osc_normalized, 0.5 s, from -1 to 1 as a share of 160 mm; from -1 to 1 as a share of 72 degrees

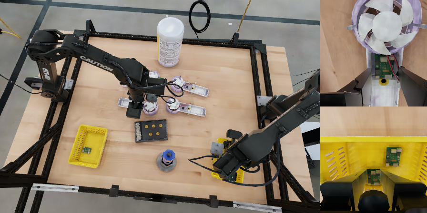R -202 -266 20, 1 -2 -100, -98 20 -2, 22. L -14 104 44, 0 1 -100, -100 8 0, 29. Camera -317 -8 790, 37 2 -93, 9 -100 1

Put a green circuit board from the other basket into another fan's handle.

[0.006, -0.001, 0.190, -0.003, -0.004, 0.001, 0.70, 0.022, -0.019, 0.214, -0.074, -0.001, 0.009, 0.14]
